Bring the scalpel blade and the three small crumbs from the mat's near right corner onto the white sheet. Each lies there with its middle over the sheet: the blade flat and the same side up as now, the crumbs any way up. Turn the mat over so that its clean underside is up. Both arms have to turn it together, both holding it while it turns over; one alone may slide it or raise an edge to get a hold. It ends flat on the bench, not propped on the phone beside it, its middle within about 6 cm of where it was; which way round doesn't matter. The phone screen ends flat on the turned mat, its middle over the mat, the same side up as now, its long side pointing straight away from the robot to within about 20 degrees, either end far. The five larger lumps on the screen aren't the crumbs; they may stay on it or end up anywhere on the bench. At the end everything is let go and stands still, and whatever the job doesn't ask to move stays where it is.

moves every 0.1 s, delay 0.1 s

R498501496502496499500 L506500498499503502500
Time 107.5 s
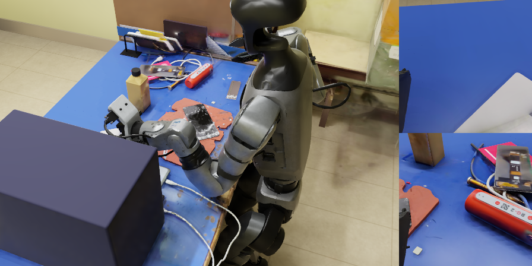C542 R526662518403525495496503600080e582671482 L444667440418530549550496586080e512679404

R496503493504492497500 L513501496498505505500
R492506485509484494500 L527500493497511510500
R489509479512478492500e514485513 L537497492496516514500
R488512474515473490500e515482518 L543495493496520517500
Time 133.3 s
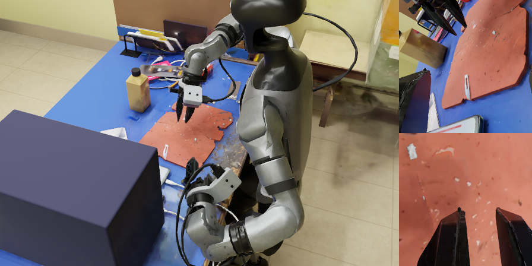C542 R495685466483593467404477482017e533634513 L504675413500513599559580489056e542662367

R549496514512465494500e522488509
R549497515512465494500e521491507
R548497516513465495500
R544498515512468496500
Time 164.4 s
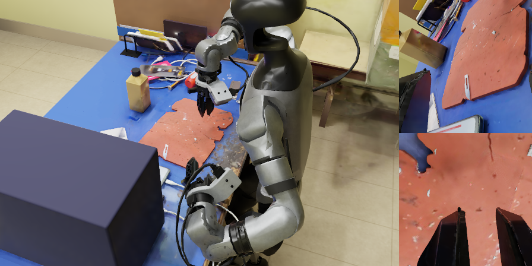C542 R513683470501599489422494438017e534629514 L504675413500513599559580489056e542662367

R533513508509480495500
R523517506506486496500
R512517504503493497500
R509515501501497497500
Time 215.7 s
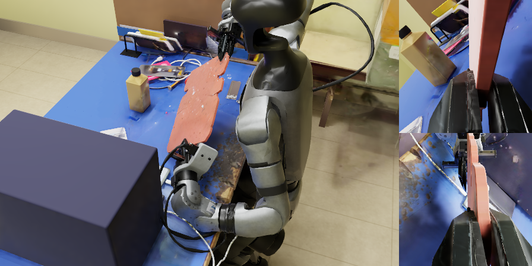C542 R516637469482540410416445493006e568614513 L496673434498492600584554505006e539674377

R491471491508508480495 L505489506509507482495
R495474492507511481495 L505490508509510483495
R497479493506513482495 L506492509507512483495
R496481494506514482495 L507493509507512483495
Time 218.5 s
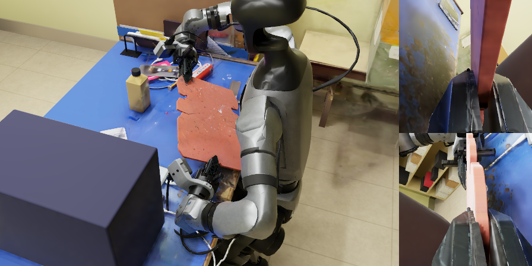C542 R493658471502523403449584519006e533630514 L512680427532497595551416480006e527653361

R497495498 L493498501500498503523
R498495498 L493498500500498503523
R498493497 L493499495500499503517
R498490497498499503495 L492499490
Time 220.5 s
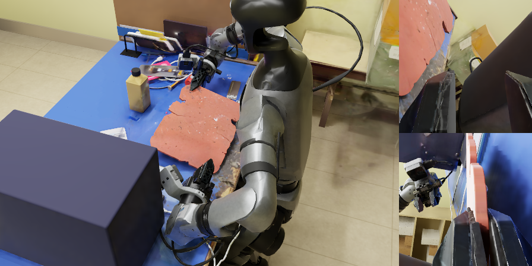C542 R496678490452513413486597522006e547641517 L508673415531496595551416480028e525642358

R494505516496511502495 L495500499499499503500
R493505512496507502495 L495500499
R493502508498504502495 L495500499e495495500
R495498505 L495500499e495495500
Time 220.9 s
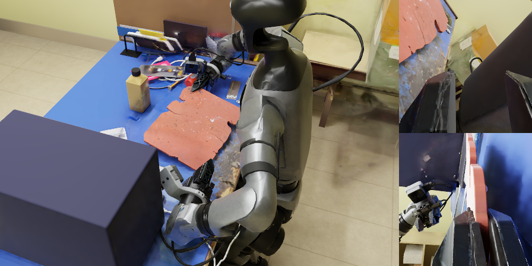C542 R496682494443508418489598518006e549646516 L507672415531496595552417480028e524641358

R496497502 L497500500
R496497501 L498501500
R496497501 L498501500
R496497501
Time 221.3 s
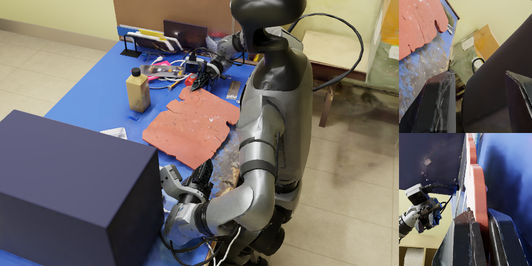C542 R496682495443508418489598518006e549646516 L507673415530496595552417480028e524640358

R496497501
R497497500 L498500500
R497497500 L498500500
R497497500
R497497501
R497497501
R497497500
R497497500
R497497500
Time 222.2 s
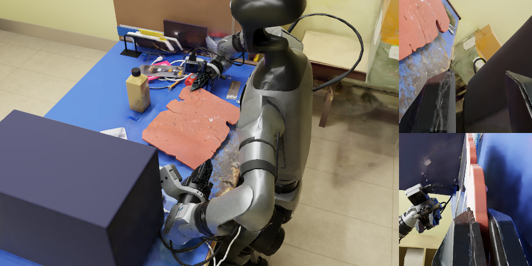C542 R496682495443508418489598518006e549646516 L506673415530497595553417481028e523640358

R497497501
R497497501
R497497500501500498514
R497497499502500496513
R497497499503500492525
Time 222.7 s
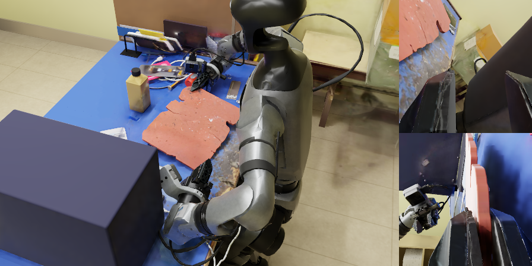C542 R496683495443512419493598520017e549646516 L506673415530497595553418481028e523640358

R495494497502500491516
R495494497503501489525
R495495496503501489518e502498501
R494494495502500489525e501501500
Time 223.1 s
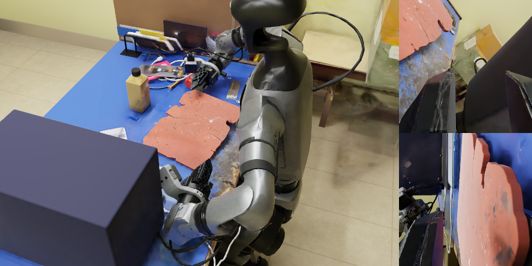C542 R496684495445525421507597525049e549643517 L506673415530497595553418481028e523640358

R492493495502500490517
R493496495503500490522
R492494495502500491514
R495492498500500496507
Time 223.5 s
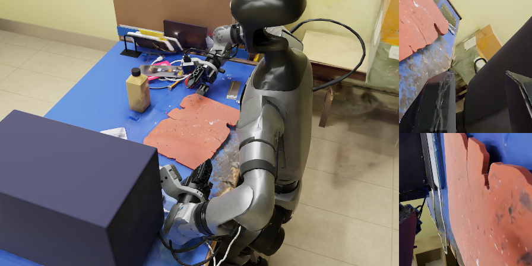C542 R495685494449537422521593530079e549644516 L506673415530497595553418481028e523640358

R499492501e500504499
R505493507e504504500
R509493512
R510488514501498502500
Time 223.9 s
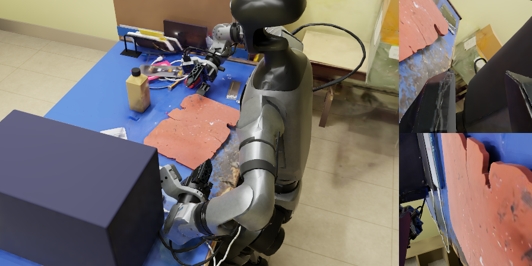C542 R497684495449536422522593529079e549643517 L506673415530497595553418481028e523640358

R510486514502498502500
R507485508506492505500
R504484503509487508500
R501486499516479512500
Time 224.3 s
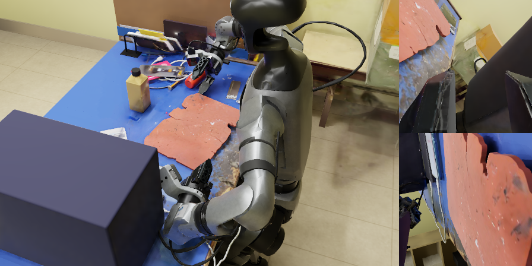C542 R500680499453538421516592535080e550640517 L506673415530497595553418481028e523640358

R501490499520475514500
R501495498523472515500
R502498499524472515500
R501497500525471516500
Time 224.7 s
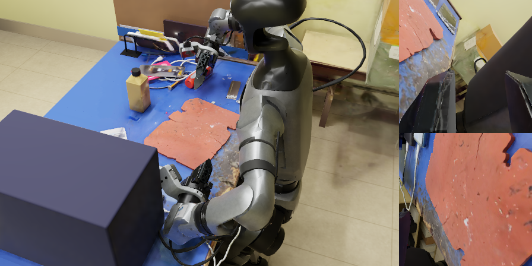C542 R500677498470551419486581556080e548636518 L506673415530497595553418481028e523640358

R500496500525471517500
R499495500525471517500
R499495500524471517500
R498495501524471517500
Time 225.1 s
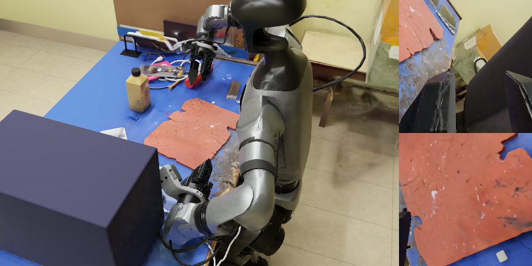C542 R501676498485568428451558565080e548632518 L506673415530497595553418481028e523640358

R498495501524471517500
R507497504522474516500
R516499507520477515500
R531503511516481513500
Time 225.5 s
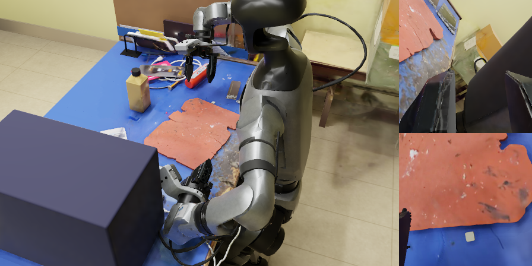C542 R505676499493582444424532557080e553627517 L506673415530497595553418481028e523640358

R540504512513483512500
R544504513510486511500
R542503509507486511500
R542505509506487510500
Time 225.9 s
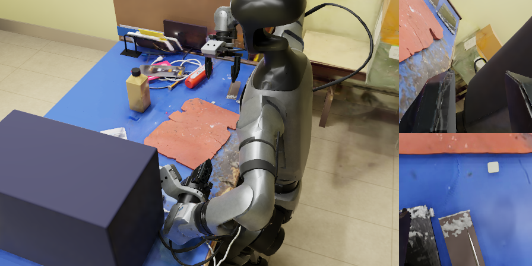C542 R523679506493589455414517547080e565617514 L506673415530497595553418481028e523640358

R545507510506488509500
R546510511506488508500
R547513513507489507500
R536518511505492504500
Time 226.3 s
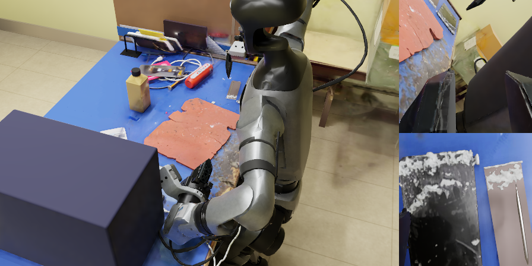C542 R539682509489591461407505536080e569609509 L506673415530497595553418481028e523640358

R528521508504495502500
R515519506503498500500
R510516504
R505510504
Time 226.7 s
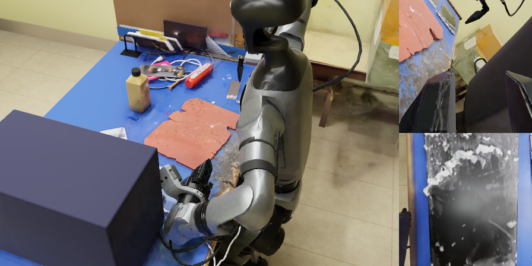C542 R545688511488592462405501532080e569610510 L506673415530497595553418481028e523640358

R504508504
R504505504
R504505503
R504503503
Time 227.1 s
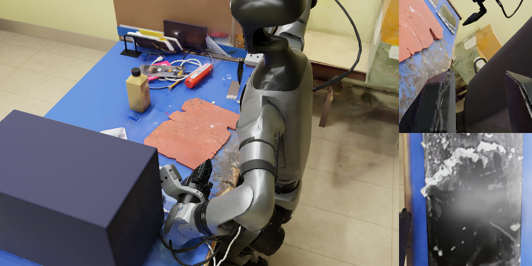C542 R545690511489592463405501532080e569611511 L506673415530497595553418481028e523640358

R503503503
R503503503
R503503503
R503502503
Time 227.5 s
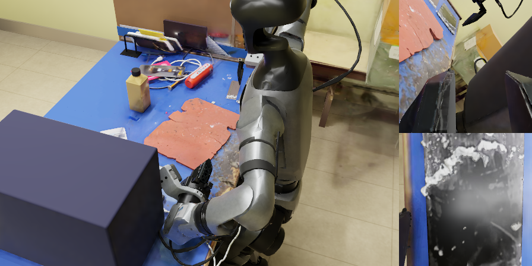C542 R545690511489592463405502532080e569611511 L506673415530497595553418481028e523640358

R503502503
R503502503
R503502502
R502502502
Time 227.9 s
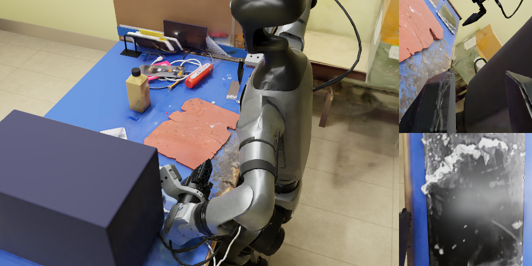C542 R545690511489592463405502533080e569611511 L506673415530497595553418481028e523640358

R502501502
R502501501
R502501502
R502501502
R502501502
R502501502
R502501502
R502501501
R502501501
R502501501
R502505501
R502509501500499500500
R501511501
R501511502
